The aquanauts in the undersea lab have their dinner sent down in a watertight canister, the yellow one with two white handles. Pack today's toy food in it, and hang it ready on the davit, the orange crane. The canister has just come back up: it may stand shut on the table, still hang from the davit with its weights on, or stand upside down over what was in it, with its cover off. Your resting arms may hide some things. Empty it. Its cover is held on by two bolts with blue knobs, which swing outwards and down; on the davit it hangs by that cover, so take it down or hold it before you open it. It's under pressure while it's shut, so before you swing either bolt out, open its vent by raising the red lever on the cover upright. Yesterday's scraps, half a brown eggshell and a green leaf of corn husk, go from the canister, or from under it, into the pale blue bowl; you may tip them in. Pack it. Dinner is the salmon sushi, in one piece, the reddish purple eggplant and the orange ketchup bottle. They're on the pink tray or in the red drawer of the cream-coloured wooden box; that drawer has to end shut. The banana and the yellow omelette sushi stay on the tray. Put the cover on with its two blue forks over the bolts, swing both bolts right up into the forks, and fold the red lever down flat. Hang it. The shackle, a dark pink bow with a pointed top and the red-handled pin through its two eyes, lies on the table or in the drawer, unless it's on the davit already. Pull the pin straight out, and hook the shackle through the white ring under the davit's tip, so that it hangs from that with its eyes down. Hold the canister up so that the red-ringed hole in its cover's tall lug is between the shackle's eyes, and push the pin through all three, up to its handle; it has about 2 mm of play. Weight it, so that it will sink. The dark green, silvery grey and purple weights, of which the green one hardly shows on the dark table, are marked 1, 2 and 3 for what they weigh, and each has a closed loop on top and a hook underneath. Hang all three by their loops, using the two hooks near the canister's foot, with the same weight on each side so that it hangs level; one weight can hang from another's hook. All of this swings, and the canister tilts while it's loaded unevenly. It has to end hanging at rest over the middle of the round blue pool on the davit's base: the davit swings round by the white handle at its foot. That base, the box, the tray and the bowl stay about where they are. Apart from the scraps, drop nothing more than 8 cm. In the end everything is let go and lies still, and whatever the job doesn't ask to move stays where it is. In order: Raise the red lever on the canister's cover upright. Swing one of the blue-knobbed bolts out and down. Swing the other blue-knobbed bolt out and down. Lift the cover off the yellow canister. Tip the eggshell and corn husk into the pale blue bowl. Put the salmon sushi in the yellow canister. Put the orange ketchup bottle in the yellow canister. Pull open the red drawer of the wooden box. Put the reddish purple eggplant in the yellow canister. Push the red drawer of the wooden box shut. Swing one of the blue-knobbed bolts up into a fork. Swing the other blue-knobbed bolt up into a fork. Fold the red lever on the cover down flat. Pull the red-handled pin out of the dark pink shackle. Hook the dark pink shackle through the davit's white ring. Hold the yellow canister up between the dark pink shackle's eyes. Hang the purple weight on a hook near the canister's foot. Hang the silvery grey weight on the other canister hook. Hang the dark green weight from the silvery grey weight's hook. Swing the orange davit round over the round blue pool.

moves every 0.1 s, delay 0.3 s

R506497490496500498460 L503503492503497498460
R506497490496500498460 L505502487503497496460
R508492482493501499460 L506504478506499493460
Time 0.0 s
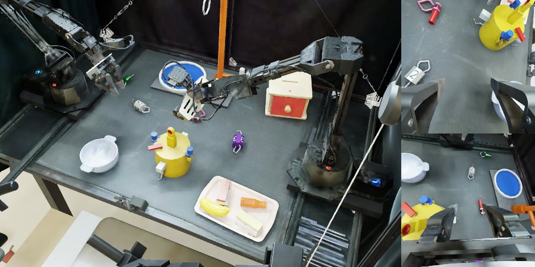C548 R480703465445570545547481586063 L433697478558573465512535593063

R506491487495501500470 L507503482505499493470
R513487471491500498483 L509507476510497492482
R510489477493500499500 L512505473509495490500
R515486463488501498500 L517505453513493484500
R510487451488501497500 L523505439515489480500
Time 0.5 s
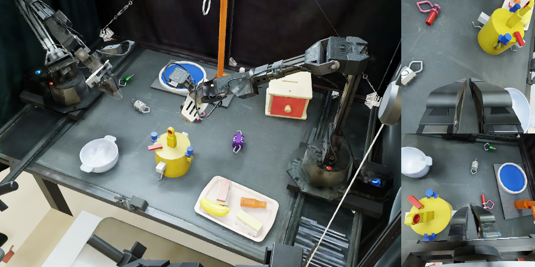C548 R484703460448576540546485588001 L435700471564572472504533594001

R504486437488500497500 L526507429517487477500
R494490438492499498500 L527507428517485477500
R487489446495500500500 L526507429516483477500
R485498468497501501500 L523506436514484479500
R485507485 L520505444511485481500
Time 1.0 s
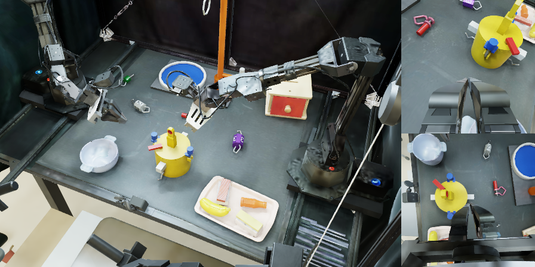C548 R488700440454584528546495589000 L441706449580560498491515598000

R486512498 L517507464506490487500
R487512503 L516508482502494493500
R490506503 L515508494500497496500
R493500503 L517507501499498497500
R495497503 L513500501498499498500
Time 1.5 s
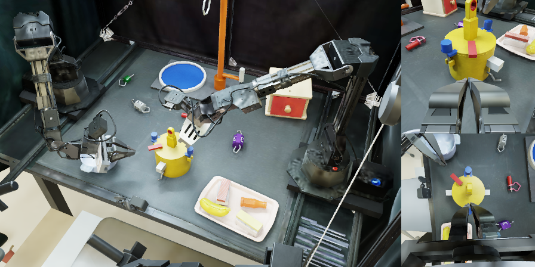C548 R484703429455586525546498589000 L449714426590537524474500597000

R496496503 L508494500498499498500
R496496503 L504490499498499498500
R496496503 L504489499498499498500
R496496503 L504489499497499498500
R496496503 L504489499497499498500
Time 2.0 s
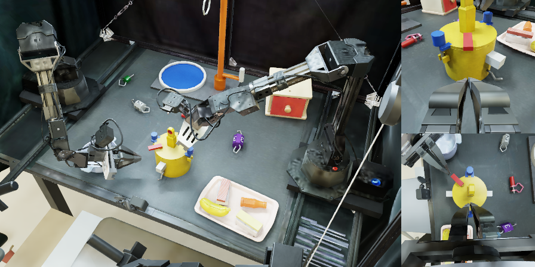C548 R483705429455586525545498589000 L453720425590536526473499596000

R496496503 L504489499498499498500
R496496503 L504489499498499498500
R497496503 L504489499498499498500
R497496503 L504488499498499498500
R497496503 L504489499498499498500
R497496502 L504489499498499498500
R497496502 L504489499498499498500
R497497502 L504489499498499498500
R497497501 L504489499498499498500
R497497501 L504489499498499498500
R498497502 L504489499498499498500
R498498502 L503489499498499498500
R498497502 L503489499498499498500
R498498502 L503490500
R498498502 L503490499
R498497502 L503490500
R498498502 L503490499
R498497502 L503491499
R498498502 L503490499
R498498501 L503490500
R498498502 L502490499
R498498502 L509488501
R498498502 L516485503
R498497502 L521486505
R497497501 L522486505
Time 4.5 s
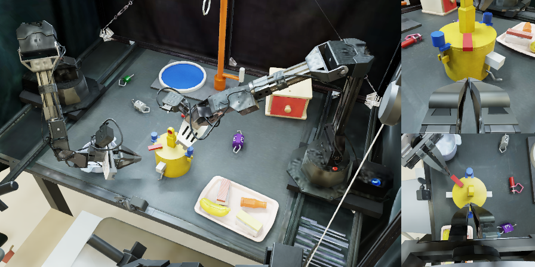C548 R483705429454585525546498589000 L453719425590536526473500596000

R498498501 L518483503
R498498501 L514480501
R498498501 L508474499
R499498501 L504470498498500498500
L503468498
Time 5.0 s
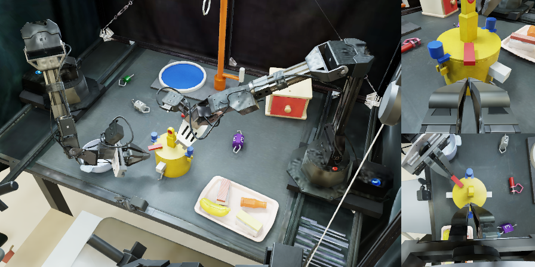C548 R482704429454585525546498589000 L460719428590536527472499596000

L502468498497500498500
L504468499497500498500
L507468500497500498500
L511470502
L514472503498499499500
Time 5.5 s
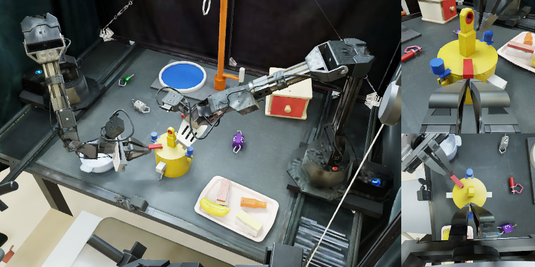C548 R482704429454585525546499589000 L461713428590535526473499596000

L514476504
L513480504497499498500
L512482502497499498500
L511482503498499498500
L509483502498499498500
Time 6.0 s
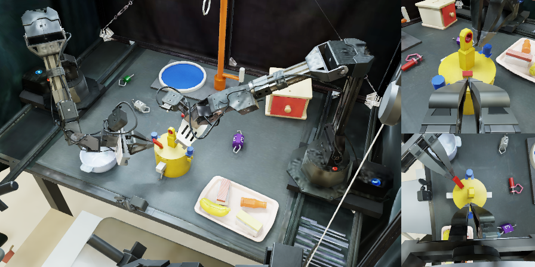C548 R482704429454585525546499589000 L464706428590536525473499596000

L507484501498500498500
L505484500497500498500
L504485500497500498500
L504485501498499498500
L504486501
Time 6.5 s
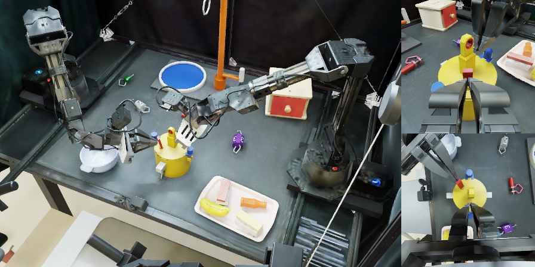C548 R482704429454585525546499589000 L466705429590536526473499596000

L504486501
L504486501498499498500
L503486501
L503486501
L503488501
L503490501
L503490501
L502493500
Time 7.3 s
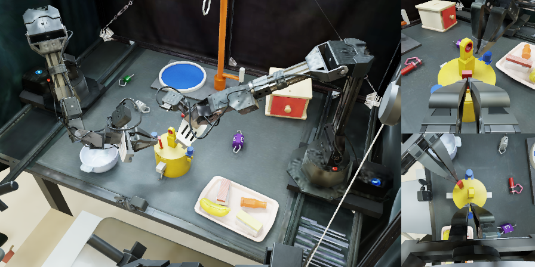C548 R482704429454585525546499589000 L467704429590535526473500596000

L501493500
L501494500
L501494500
L501495500
L501495500
L501496501
L501496501
L501496501
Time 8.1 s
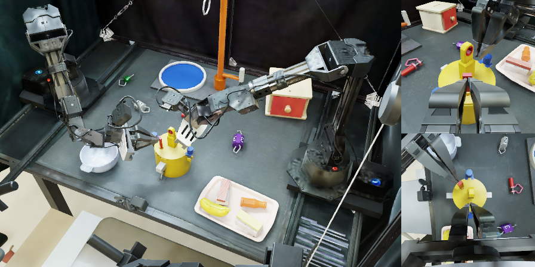C548 R482704429454585525546499589000 L467703429590535526472501596000

L501496500
L501496500
L501497501
L501497500
L501498500
L501497500
L501498500
L501498500
L501498501
L501498501
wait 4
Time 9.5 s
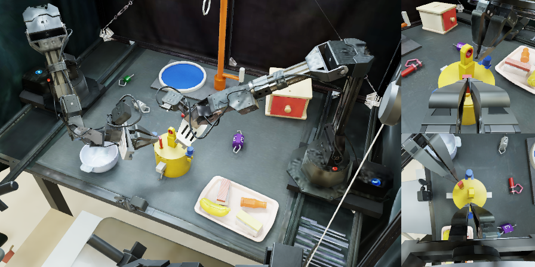C548 R482704429454585525546499589000 L467701429590535526472502596000

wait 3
R500507500 L490498498500501501500
R501514501 L479495497500502501500
R503520501 L470494503501510507500
R505524501 L465496509502518513500
R511519498 L471500517502524518500
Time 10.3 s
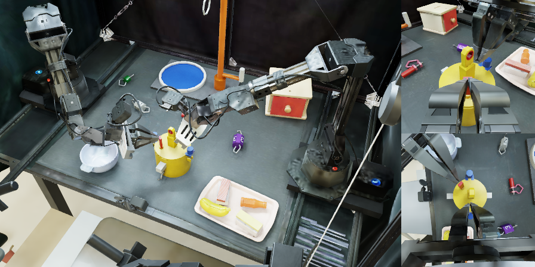C548 R482704429453585525546499589000 L468701429590535526472502596000

R515513495 L476504522502527520500
R519508492 L490507520502527521500
R518502490 L501509516502525521500
R519502488 L517509509501525521500
R520503488 L528509504500526522500
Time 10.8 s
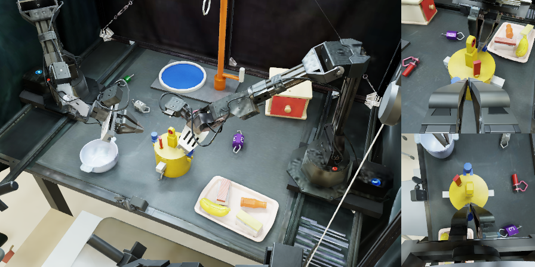C548 R484710430453585526547499588000 L456697435585553500503496600000

R519504488 L532509499498521519500
R520505488 L532506493496516516500
R519508489 L523512487496509511500
R519509489 L516516485495504507500
R514507492 L507513486496501504500
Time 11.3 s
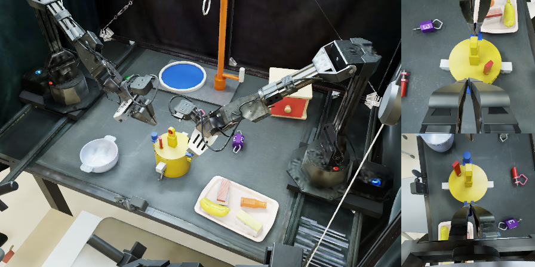C548 R490710426453585526547500588000 L467698441562575476542494590000

R508505494 L503509490498500502500
R505504497 L502505493
R505505497 L500505493
R506505497 L499505494
R505504497 L500505493
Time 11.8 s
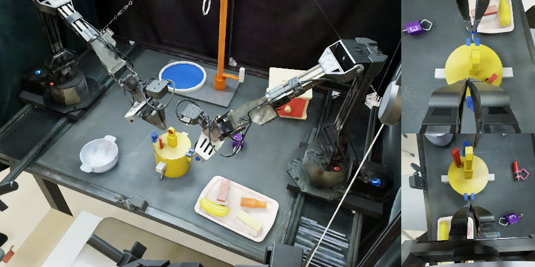C548 R494711424453584526547500588000 L472701438555578471548499588000

R505504497 L499505493
R505504497 L499505494
R505504497 L499505494
R505504497 L499505494
R505504497 L499504493
R505504497 L499504493
R504503498 L499504493
R502502499 L499505493
L499505493
L499504495
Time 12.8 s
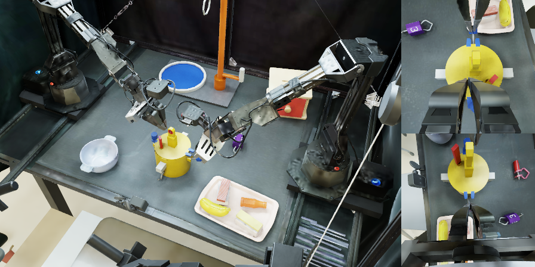C548 R495712423453585525546499589000 L473701438555578471548499588000

L499503495
L499503495
L499503494
L499503495
L499503494
L499503495
L499503495
L499503495
L499503495
L499503495
L499502496
L499502497
L499501497
L499501498
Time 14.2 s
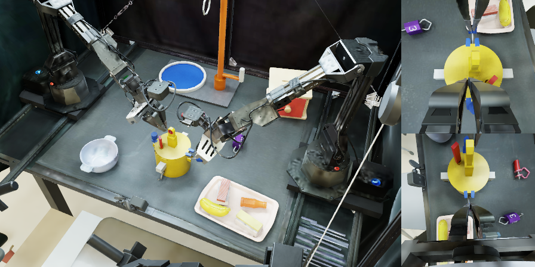C548 R496712423454585525546499589000 L473702438555578471547500588000

hold
L499500498
hold
hold
hold
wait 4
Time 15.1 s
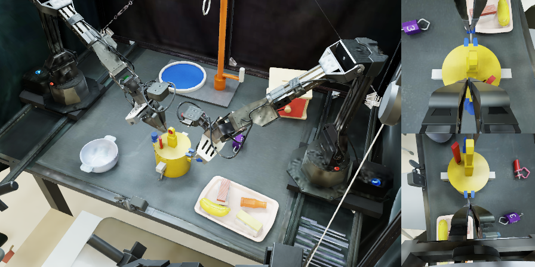C548 R496712423454585525546499589000 L472702437555578471547500588000

hold
R501488500501499501540 L501507500
R502476501501498502540 L501514499
R507472507502491511535 L500520500
R512474512503485519515 L498524502
R517481518505480525505 L492519506
R520486521506478527500 L486512509
R522489520506476527500 L482507511
R522490519506476527500 L481501511
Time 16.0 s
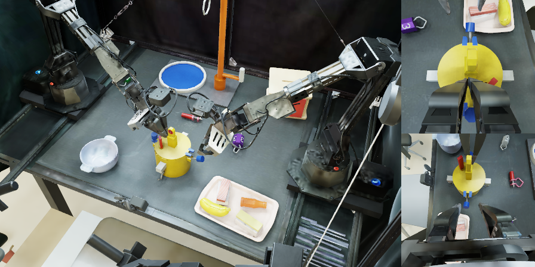C548 R499704425439576520534502594045 L473707436555578470547501588000

R520495513505479521500 L480499511
R517497509503484517500 L479500512
R510499503501491509500 L480501513
R504502500499496503500 L480503513
R501504498 L481505513
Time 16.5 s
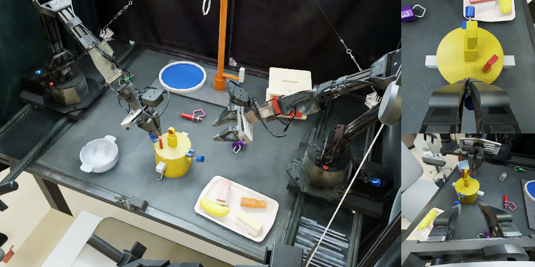C548 R508698434411546501501499600046 L467709439555578470547501588000

R500504499 L482508512
R500505500 L487506509
R500504501 L492505506
R500504501 L495503505
R500504501 L496503504
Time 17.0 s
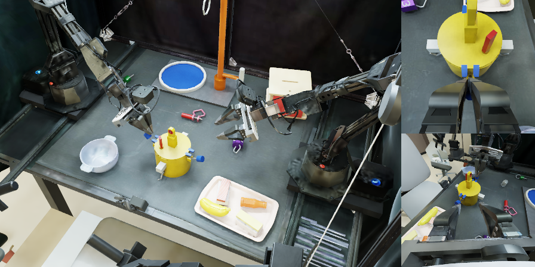C548 R509697433409540496495498600046 L460710443555578470547501588000

R500504501 L496503504
R500504501 L496503504
R500504501 L496503504
R500504501 L496503504
R500502501 L496503504
R500502501 L497502503
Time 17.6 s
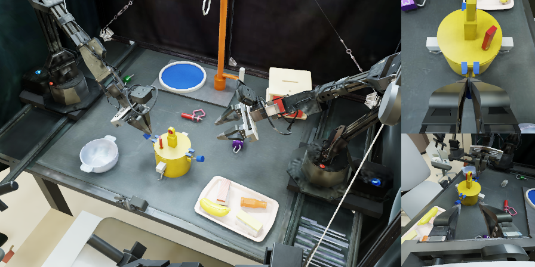C548 R509697433409541496494498600046 L460711443555578470547501588000

R501503501 L498501503
R501503501 L499501502
R500502501
R500502501
R500502501
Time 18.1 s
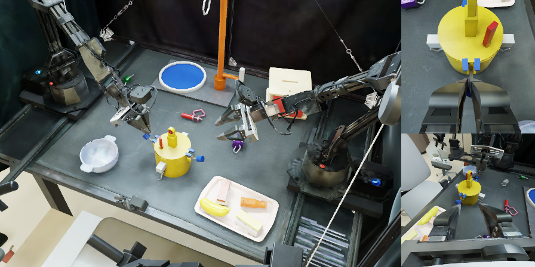C548 R509698433409541496494498600046 L459711444555578470547501588000

R500503501
R500503501
R500502501
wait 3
R504492497499503501500 L501488500499501500540
R508483493499506501500 L501477500499503500540
R512470486500509502500 L507475498495510500538
R509479488501506501500 L512480498493510498518
R511474486502507502500 L515484498491510499506
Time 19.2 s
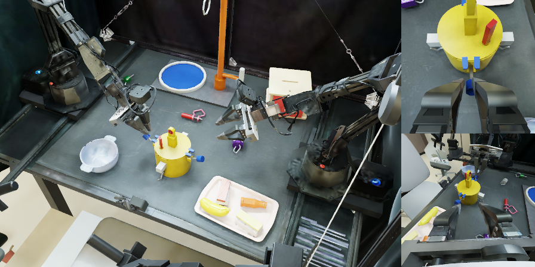C548 R510697434409541498498500600046 L458710444553579470549500587020

R508483493501506501500 L515484497490510498500
R507482491502504501500 L515487497490511499500
R503489496 L518486496488511498500
R504484495502503501500 L522486495485519498500
R502487497 L525487496483525499500
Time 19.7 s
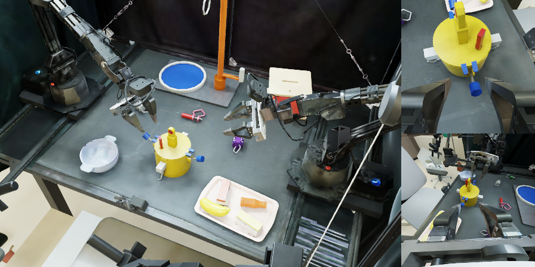C548 R515687428408538508509500600046 L460705445546577456568501573047

R500491497 L528486497482529500500
R499495500 L529485497481531499500
R499495501 L526486497483533498500
R499495500 L525486498483534497500
R499495500 L525486499484535497500
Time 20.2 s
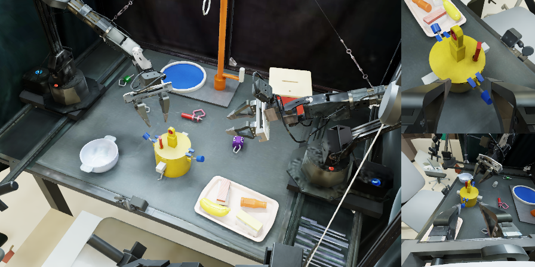C548 R516684427408537512512499599046 L467702445525567430591508540047

R499497499 L524487500484535497500
L523487502485536496500
L520488501486532496500
L518489501488529496500
L510498497491519497500
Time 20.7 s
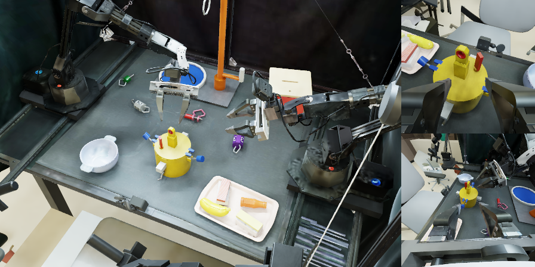C548 R516683427408536512513498599046 L477699444483549415598509485047

L503506493494511497500
L499509489496504498500
L497510486498502498500
L498504488
L499500493
